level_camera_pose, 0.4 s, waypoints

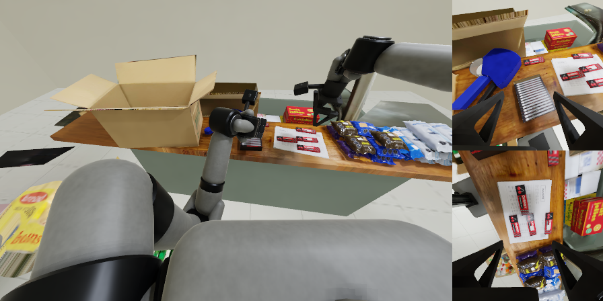R 332 290 455, 1 100 10, 36 -9 93, 89. L 83 328 452, 32 57 76, 92 0 -39, 89. Base. Camera 431, 0 72 69, 100 1 0
R583573364501600510536491593089 L521582363532557576592500461089 B500500500

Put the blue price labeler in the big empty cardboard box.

B520499500
